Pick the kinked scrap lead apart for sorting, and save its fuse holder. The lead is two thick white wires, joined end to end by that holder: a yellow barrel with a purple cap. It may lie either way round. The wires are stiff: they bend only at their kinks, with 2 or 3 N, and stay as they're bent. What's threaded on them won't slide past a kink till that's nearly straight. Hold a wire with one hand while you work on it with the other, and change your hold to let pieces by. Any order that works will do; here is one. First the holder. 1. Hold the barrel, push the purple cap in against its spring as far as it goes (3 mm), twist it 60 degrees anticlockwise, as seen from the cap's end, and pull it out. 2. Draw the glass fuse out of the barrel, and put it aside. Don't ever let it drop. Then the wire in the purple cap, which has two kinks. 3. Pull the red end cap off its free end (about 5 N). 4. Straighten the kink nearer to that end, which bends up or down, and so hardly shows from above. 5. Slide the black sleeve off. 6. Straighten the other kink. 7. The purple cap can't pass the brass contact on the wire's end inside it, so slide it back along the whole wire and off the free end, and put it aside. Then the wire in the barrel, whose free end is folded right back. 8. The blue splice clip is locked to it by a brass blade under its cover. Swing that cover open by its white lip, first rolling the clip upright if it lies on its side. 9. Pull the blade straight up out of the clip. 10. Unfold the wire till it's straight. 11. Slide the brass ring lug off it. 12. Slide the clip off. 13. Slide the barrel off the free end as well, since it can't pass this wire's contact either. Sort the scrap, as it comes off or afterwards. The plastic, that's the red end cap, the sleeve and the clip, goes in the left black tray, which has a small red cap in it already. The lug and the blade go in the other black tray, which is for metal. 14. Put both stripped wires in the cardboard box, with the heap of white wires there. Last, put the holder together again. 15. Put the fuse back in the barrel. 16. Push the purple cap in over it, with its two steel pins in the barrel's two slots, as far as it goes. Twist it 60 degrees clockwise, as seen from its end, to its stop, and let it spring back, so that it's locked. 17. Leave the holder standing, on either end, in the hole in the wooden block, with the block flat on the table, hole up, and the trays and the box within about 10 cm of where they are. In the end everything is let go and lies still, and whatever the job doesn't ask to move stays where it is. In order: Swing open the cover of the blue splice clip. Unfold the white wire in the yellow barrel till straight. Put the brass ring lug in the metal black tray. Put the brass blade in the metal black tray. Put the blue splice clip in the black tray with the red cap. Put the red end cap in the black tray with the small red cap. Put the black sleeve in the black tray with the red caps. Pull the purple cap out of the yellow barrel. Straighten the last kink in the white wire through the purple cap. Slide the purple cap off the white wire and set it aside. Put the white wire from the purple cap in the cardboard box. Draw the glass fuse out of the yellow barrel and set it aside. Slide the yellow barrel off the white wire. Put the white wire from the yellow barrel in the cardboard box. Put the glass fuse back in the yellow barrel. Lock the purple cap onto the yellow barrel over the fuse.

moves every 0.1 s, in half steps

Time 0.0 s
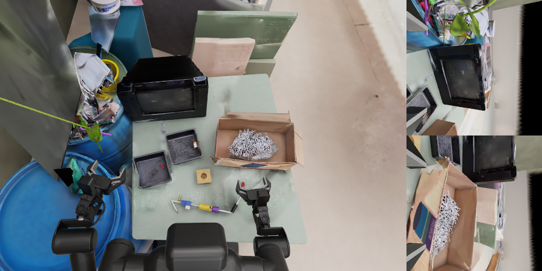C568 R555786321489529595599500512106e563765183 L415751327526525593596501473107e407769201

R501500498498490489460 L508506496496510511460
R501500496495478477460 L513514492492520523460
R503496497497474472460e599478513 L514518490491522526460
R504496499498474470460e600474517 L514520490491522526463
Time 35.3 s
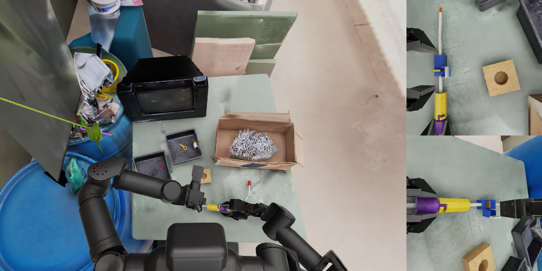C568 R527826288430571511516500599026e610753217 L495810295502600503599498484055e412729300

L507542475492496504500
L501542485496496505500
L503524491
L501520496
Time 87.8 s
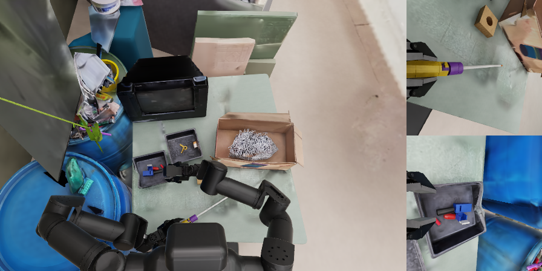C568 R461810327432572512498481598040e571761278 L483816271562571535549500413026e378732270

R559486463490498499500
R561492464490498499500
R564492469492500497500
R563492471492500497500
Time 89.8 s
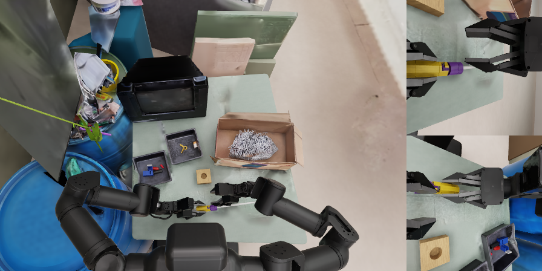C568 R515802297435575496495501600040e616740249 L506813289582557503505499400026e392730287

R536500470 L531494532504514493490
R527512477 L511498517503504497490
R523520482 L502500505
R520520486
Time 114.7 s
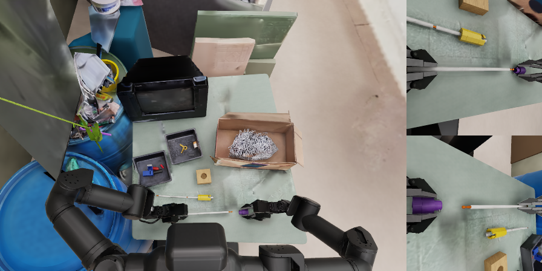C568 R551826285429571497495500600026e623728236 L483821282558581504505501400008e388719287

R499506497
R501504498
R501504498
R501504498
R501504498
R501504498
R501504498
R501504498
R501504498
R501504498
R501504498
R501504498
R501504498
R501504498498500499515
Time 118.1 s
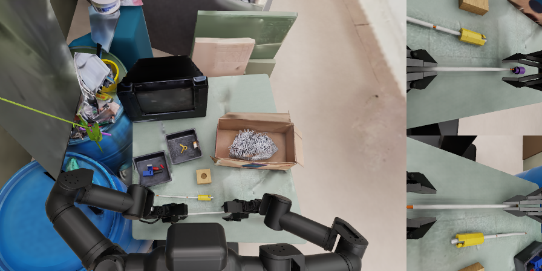C568 R527822284442581497495501600039e620735241 L483821282558581503505500400008e388719287

R480500504
R474498502503498499500
R480500502
R478498501501498498500
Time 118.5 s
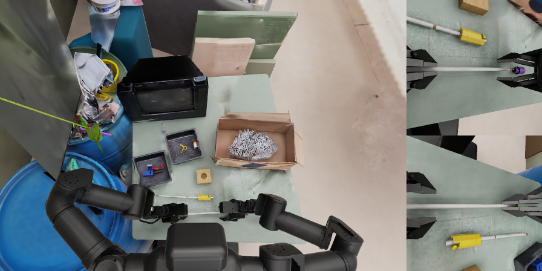C568 R524823284444583497495501600039e618739243 L483821282558581503505500400008e388719287

R482498502
R478496501503500499500
R487498502
R489494501
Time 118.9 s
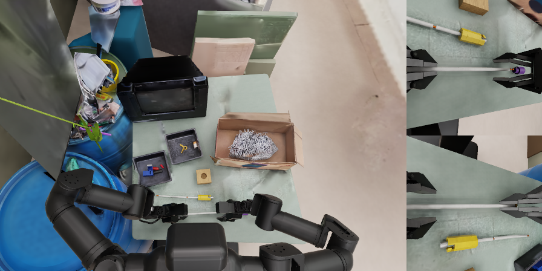C568 R521823283445583497495501600039e617741244 L483821282558581503505500400008e388719287

R496496505
R497496503
R497496503
R497496503
R497496503
R497496501
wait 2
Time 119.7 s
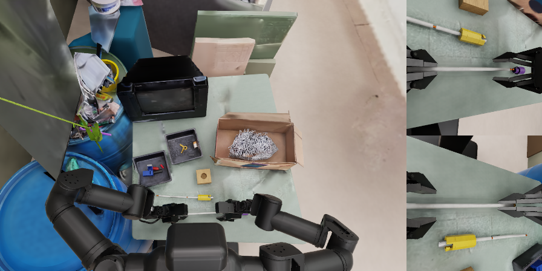C568 R521823284445583497495500600039e617741244 L483821282558581503505500400008e388719287

hold
hold
R501500503499500502460
R501498503499502502460
R504502501500502500473
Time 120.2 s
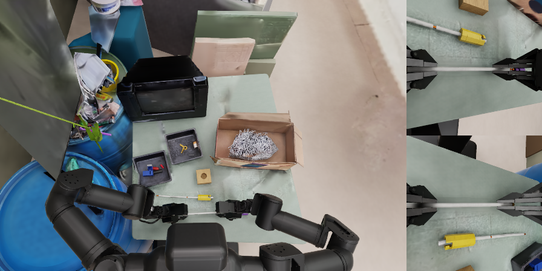C568 R521822284444583497496500600008e617741244 L483821283558581504505501400008e388719287

R502502501500500500493
R502502501500500500493
R502502501500500500493
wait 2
L500500500500500500528
L500500500500500500528
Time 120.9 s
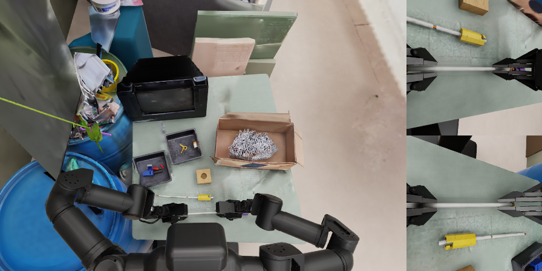C568 R521823284444583498496500600008e617741244 L483821283558581504505500400020e388719287

L500502500500500500523
R496498499 L500502500500500500507
R496498499 L498500499
R496498499
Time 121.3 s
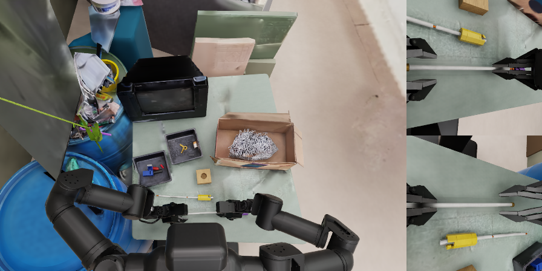C568 R521823284444583498496500600008e617740244 L483821282558581503505500400035e387718286

R496498499
hold
R524486504 L481484500
R550472509 L463466498
R560466529503504499493 L457464515501500503500
R552466541 L460470531501502503500
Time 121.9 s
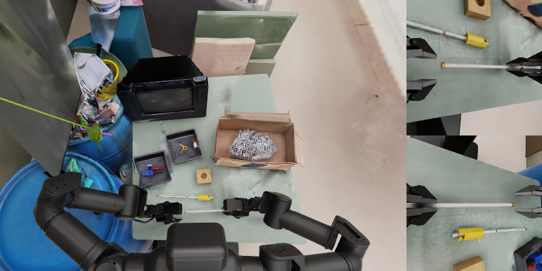C568 R529818287444582498496500600008e621733242 L477816283558582502504500400035e382714281

R544466549502504501493 L472486552501506503500
R546468558502506501493 L481500561501506503500
R541466559504506501493 L485508569503506503500
R541466560504506501493 L487506568503506503500
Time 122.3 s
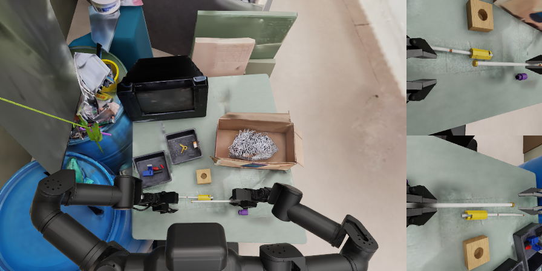C568 R537811297442582500500500600008e623728242 L473816294556583499499499400035e381710281

R541466559504506501493 L487506568502506505500
R541468560504506501493 L487506568503508503500
R541468559502506501493 L494502542
R541466560502506501493 L498502518
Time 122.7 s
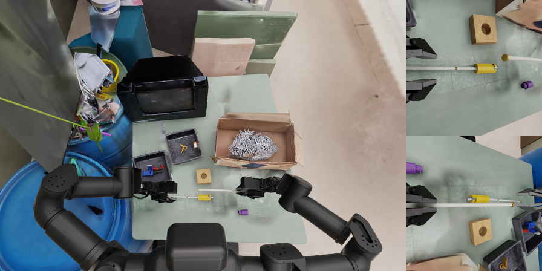C568 R544805307442581503503499600008e623725242 L470817304555584498495501400035e384709284

R541464560504506499493
R539464560504506501493
R539464558504506501493
R539466560504506501493
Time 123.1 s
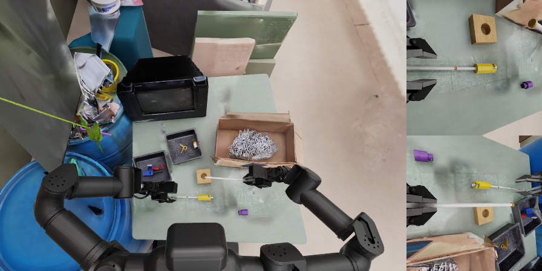C568 R552798318441581506507497600008e623724244 L471817304555584498495501400035e384709284

R537466559504506501493
R536466561504506501493
R536468561503506503493
R536470563503506503493
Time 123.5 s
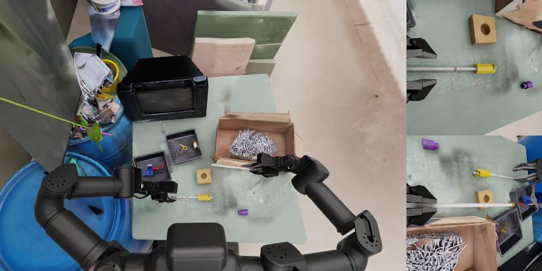C568 R559793330441580509511496599008e622725247 L471817304555584498495501400035e384709284

R537476564503508503493e490524518
R536478567506510502493e487526521
R534490567505512504493
R534496567505512504493
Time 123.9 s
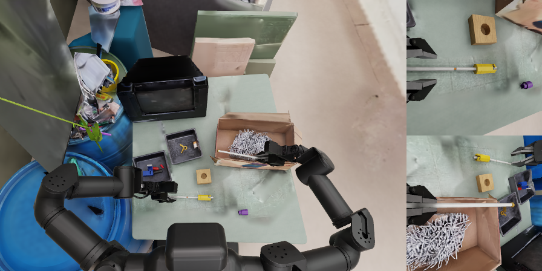C568 R566790342440578516517494598008e619730252 L471817304555584498495501400035e384709284

R532504568505512504493
R530510567505514504493
R527524562504514506493
R527534558504512506493
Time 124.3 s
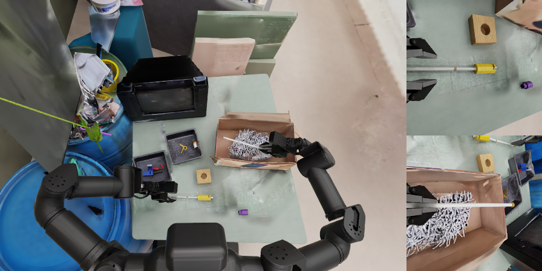C568 R572794355439576524526491596008e615735258 L471817304555584498495501400035e384709284

R526548543503510503493
R523558531502508501493
R520560515
R515554505
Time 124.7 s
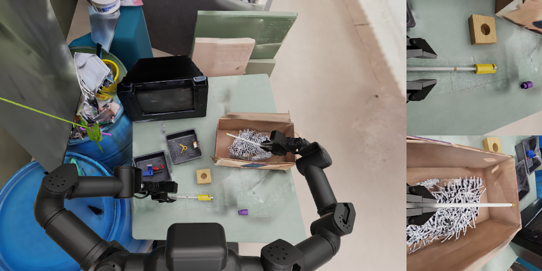C568 R575804361440575527530490595008e610741262 L471817304555584498495501400035e384709284

R512544502
R508526501
R506522500
R506522500
